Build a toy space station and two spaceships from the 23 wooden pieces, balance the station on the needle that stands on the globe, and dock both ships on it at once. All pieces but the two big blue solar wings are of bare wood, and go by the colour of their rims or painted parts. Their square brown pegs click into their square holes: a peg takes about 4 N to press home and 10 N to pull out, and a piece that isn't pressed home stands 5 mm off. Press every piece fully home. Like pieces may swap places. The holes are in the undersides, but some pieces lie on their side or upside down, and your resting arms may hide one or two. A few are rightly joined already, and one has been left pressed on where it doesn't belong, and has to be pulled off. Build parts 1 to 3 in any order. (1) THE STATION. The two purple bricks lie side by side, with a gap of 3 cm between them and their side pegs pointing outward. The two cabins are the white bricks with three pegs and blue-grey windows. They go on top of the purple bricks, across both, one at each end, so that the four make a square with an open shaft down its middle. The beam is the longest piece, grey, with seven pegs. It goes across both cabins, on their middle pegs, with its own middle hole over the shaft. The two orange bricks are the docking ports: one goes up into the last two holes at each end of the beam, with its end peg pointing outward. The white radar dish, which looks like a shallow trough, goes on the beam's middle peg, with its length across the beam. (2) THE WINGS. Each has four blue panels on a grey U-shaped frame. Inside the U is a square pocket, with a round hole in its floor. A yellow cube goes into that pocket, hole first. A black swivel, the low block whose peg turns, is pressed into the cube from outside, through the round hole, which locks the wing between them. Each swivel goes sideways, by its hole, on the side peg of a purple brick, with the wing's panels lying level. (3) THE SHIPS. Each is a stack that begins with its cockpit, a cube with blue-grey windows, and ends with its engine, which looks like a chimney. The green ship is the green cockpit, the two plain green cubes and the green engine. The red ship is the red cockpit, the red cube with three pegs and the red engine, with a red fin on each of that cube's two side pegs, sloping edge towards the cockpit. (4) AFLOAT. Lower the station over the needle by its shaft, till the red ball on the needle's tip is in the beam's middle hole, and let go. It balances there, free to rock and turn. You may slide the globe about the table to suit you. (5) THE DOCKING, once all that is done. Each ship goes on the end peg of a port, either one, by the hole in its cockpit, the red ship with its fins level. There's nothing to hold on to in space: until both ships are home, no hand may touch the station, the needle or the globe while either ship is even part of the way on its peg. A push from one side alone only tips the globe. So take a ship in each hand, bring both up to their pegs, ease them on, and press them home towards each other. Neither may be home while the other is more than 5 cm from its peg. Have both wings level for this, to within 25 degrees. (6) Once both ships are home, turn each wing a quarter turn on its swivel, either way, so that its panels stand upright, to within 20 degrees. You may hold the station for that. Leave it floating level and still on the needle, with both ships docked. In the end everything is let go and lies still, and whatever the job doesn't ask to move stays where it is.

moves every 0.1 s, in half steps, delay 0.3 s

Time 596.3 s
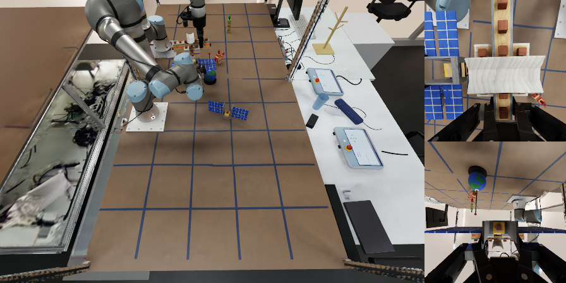C560 R471671478491529595401503489063 L482670519500600500489500599033

R500502509
R500504509
R500504509
R500504509
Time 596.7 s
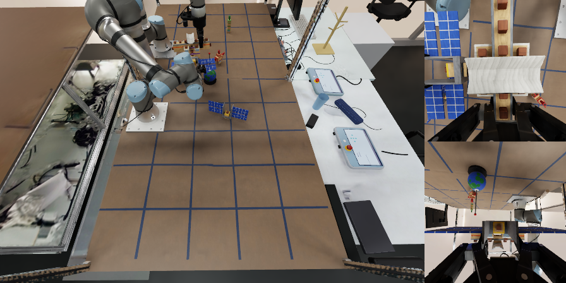C560 R471672479491529595401503489063 L482670519500600500489500599033

R499502508
R499502508
R499502506
R501502507497500501490
